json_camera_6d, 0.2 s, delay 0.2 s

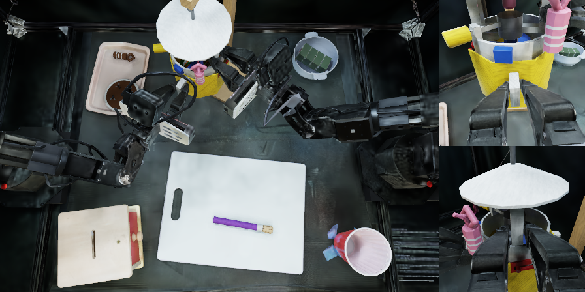R -7 -173 511, -77 -62 15, 63 -75 18, 13. L -81 -125 568, 45 -81 38, 89 45 -8, 12. Camera 721, 1 -24 -97
{"right": {"position": [-0.007, -0.173, 0.511], "rotation": [-0.001, -0.234, -0.972, 0.635, -0.751, 0.180], "gripper": 0.013}, "left": {"position": [-0.081, -0.125, 0.568], "rotation": [0.105, -0.376, -0.921, 0.887, 0.455, -0.084], "gripper": 0.012}}

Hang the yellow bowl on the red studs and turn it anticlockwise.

{"right": {"position": [-0.007, -0.173, 0.513], "rotation": [-0.001, -0.239, -0.971, 0.637, -0.749, 0.184], "gripper": 0.000}, "left": {"position": [-0.070, -0.120, 0.568], "rotation": [0.081, -0.390, -0.917, 0.940, 0.335, -0.060], "gripper": 0.000}}
